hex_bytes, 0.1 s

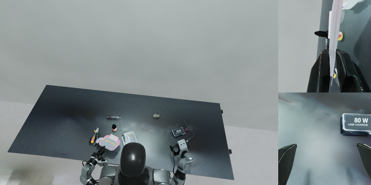R 288 1109 318, -28 62 74, 94 2 34, 82. L -215 1104 291, 46 28 84, 5 94 -33, 10. Camera 1217, 2 82 57, 100 -2 0

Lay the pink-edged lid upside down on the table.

8008008008008008000007DC87A7ED7E27C18BFFFF
